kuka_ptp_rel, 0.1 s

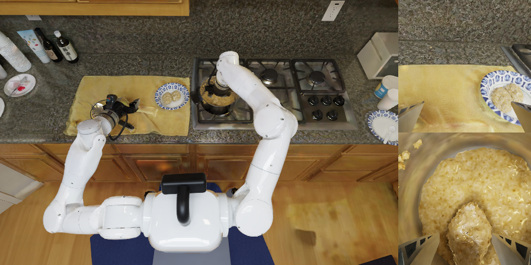R joints 35 -70 -51 -63 177 55 -36, 599 -157 128, 27 8 -96, 2 -100 -8, 47. L joints 83 -29 -99 -121 -90 50 23, 559 262 185, 87 -27 -41, -23 -96 13, 85. Camera -133 -28 1075, 48 -3 -87, -5 -100 1

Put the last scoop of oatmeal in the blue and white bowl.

R: PTP_REL {A1 -1.32, A2 0.57, A3 1.61, A4 0.70, A5 -0.01, A6 0.40, A7 -0.96}
R: GRIP(46.9)
